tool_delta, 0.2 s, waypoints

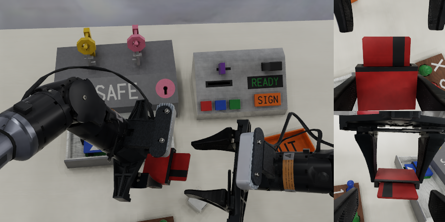R 48 557 252, -90 38 21, 17 -12 98, 75. L -16 580 272, 51 86 2, -18 13 -98, 62. Camera 729, 0 84 55, 100 0 0

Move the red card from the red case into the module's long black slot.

R499506513498500503501 L504500497500501501459
